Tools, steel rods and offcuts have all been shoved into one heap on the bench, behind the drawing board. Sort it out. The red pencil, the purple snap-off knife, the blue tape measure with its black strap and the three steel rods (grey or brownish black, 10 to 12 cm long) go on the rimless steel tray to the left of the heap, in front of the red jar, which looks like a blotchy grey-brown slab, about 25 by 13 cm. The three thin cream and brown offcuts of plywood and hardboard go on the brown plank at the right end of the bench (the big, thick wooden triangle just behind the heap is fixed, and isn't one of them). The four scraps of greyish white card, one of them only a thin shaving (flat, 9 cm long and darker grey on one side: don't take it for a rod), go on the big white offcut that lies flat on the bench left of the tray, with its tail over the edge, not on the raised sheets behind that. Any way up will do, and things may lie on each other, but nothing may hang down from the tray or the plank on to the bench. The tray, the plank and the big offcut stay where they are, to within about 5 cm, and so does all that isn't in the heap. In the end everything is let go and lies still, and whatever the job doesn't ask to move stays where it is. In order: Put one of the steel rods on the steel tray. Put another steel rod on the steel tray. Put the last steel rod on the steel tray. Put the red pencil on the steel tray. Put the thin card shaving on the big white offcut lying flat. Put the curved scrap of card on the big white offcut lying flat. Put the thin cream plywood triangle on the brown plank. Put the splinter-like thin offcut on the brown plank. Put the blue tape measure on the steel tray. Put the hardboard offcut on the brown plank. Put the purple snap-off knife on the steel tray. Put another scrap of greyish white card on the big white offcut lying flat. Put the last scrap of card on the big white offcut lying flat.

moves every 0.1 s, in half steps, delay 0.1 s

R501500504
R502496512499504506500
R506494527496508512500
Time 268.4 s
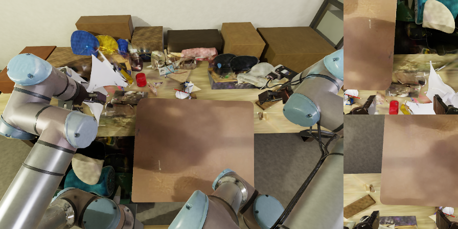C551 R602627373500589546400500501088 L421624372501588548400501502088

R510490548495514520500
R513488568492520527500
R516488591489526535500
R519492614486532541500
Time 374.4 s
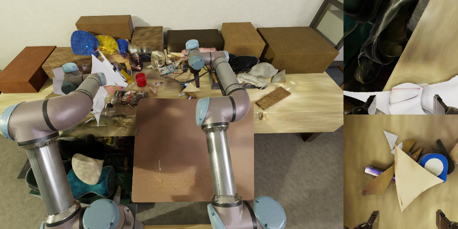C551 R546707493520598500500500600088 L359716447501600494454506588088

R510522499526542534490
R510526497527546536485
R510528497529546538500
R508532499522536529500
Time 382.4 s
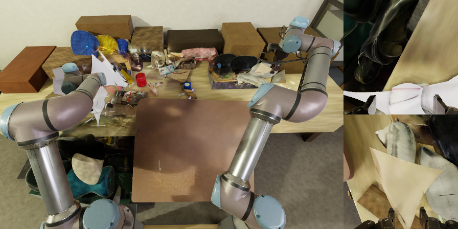C551 R667674482504599510533490594042 L359716447501600494454506588088

R727628438496502499490
R673600449
R680606440
R629578455
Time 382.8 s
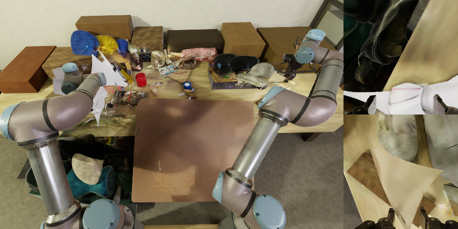C551 R689685477504600509533491594042 L359716447501600494454506588088

R585554469
R549532482
R523518491
R511512495
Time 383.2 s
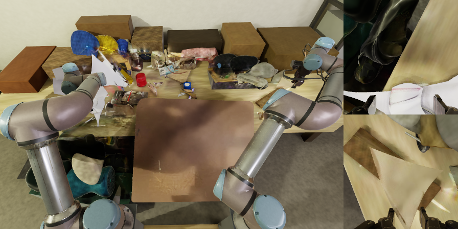C551 R704694472504600508534491594042 L359716447501600494454506588088

R504508499
R502508500
R500508500
R500506500
R500506500
R500506500
R500506500
R500506500
R500506502
R500506500
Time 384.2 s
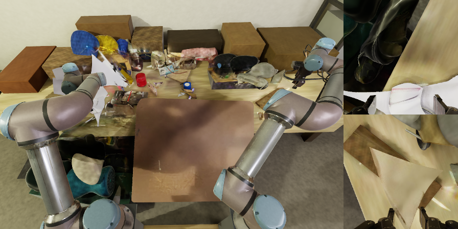C551 R705694471504600508534491594042 L359716447501600494454506588088

hold
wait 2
R501510504
R503522506
R505532509
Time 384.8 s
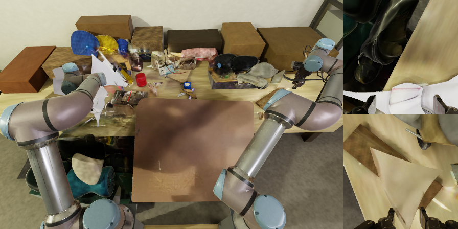C551 R705695471504600508534491594042 L359716447501600494454506588088

R507540511
R506542513
R506540513
R506540513
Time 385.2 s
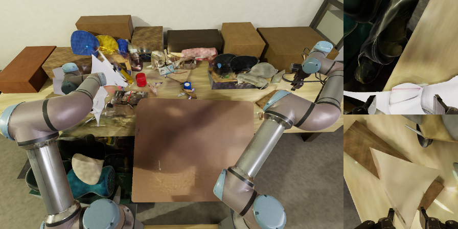C551 R706700472504600508534492594042 L359716447501600494454506588088

R506540513
R504542513
R504544515
R504546515
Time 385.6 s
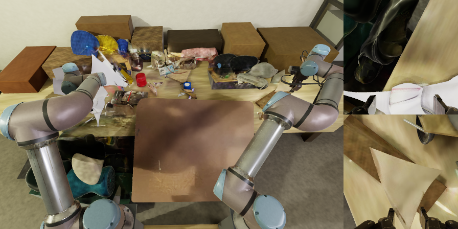C551 R707705473504600508534492594042 L359716447501600494454506588088

R504542515
R504542513
R505542511
R505542511
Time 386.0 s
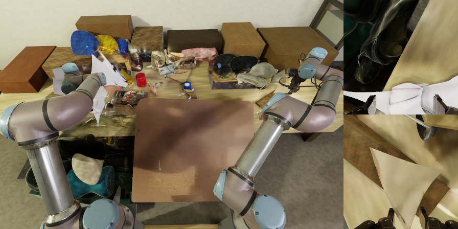C551 R708711475504600508534492594042 L359716447501600494454506588088

R503544510
R503546510
R503542510
R501536508
